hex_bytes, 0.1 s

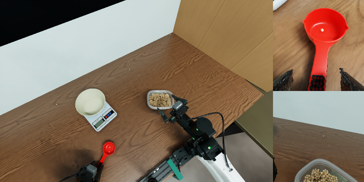R 149 574 223, -62 7 78, 76 -22 62, 92. L -189 726 -50, 35 53 77, 92 -7 -38, 43. Camera 771, 1 89 45, 100 -1 0

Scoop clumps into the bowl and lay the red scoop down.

8008008008008008000007D77FD8007C683E82F872
